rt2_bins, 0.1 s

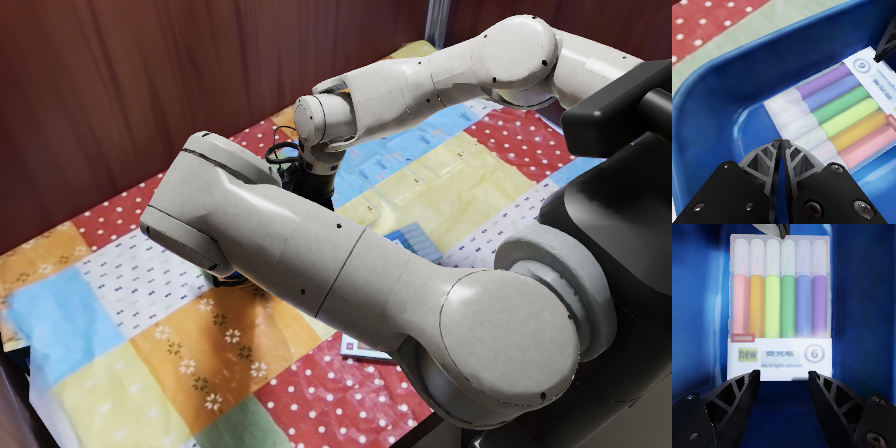R 506 55 20, 5 23 -97, 98 -20 0, 44. L 529 200 20, 36 -29 -89, -65 -76 -2, 0. Camera -119 460 933, 50 -38 -78, -60 -80 0

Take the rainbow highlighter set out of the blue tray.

0 128 128 129 128 128 128 119 129 128 129 128 128 128 255
